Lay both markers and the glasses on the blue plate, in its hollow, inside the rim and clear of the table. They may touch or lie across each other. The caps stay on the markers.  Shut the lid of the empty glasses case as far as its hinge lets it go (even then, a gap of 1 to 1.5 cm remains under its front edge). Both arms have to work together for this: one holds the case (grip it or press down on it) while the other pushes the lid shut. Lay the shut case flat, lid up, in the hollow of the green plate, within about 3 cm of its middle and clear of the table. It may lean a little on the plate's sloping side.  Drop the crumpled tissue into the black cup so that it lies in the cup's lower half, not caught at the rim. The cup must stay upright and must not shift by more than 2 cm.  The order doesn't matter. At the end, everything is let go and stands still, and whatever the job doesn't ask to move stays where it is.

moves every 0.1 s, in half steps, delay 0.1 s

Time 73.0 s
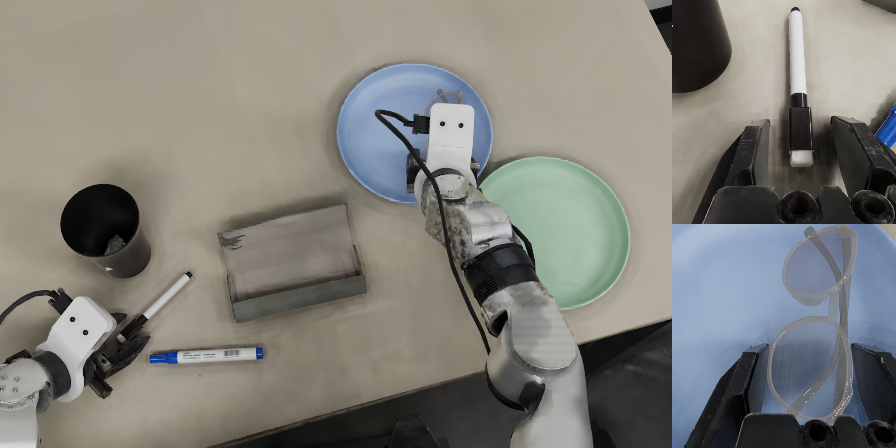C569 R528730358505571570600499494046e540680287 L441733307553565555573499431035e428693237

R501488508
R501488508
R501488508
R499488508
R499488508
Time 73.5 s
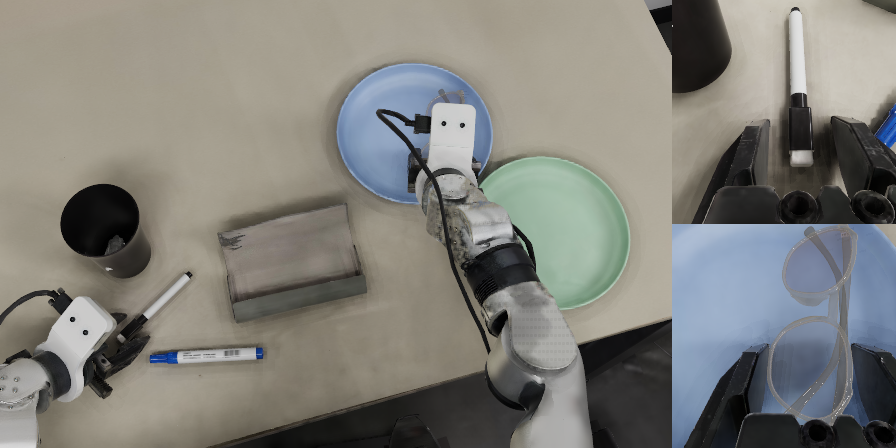C569 R528730359505571570600499494046e540680287 L441733307553565555573499431035e428693237

R499488508
R499488506504500501514 L500500500500498500465
R499488506504500501511 L500500500500498500465
R497488506504498501506 L500500500500500500480
R503492505 L498500502500500500490
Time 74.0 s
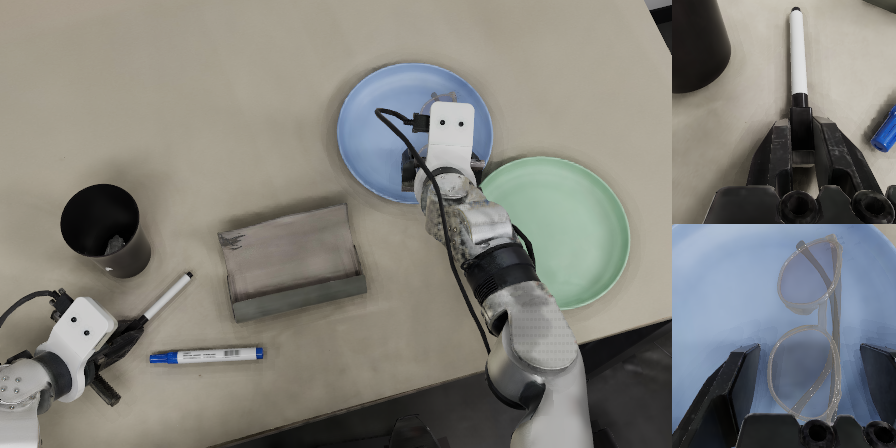C569 R528729359505570571600499494057e540680287 L441733307553565555573499431011e428693237

R503492505 L498500502500500500490
R503494505 L498500502500498500490
R503494505
R505494505
R503494505
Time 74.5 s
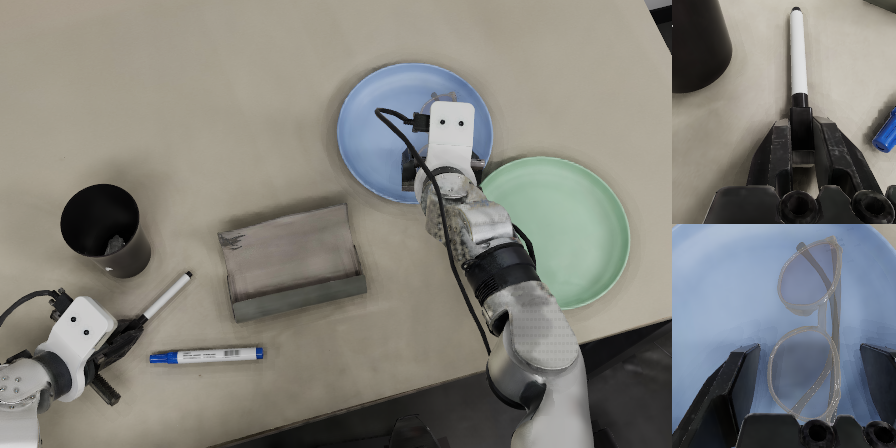C569 R528729359505570571600499494057e540680287 L441733307552565555573499432011e428693237

R501494504
R503494505
R501494504
R501494504
R501494504
R501494504
R501494504
R501494504
R499494504
R500496502
R500496502
R498496502
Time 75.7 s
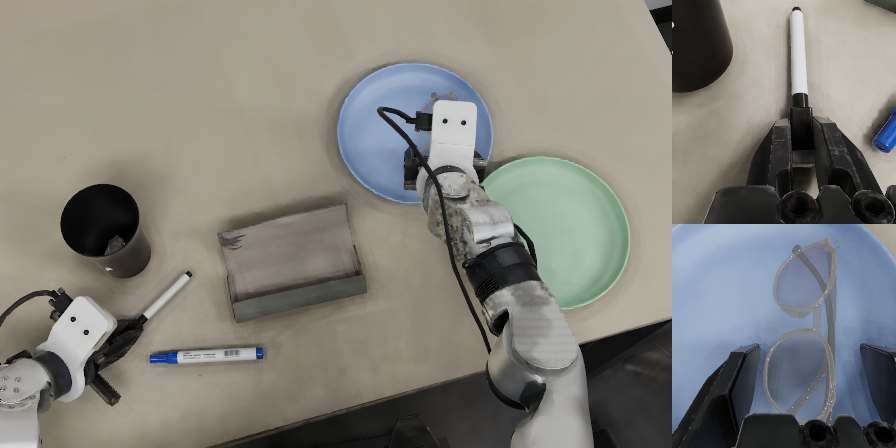C569 R528729359505570571600499494057e541679287 L441733307552565555573499432011e428693237

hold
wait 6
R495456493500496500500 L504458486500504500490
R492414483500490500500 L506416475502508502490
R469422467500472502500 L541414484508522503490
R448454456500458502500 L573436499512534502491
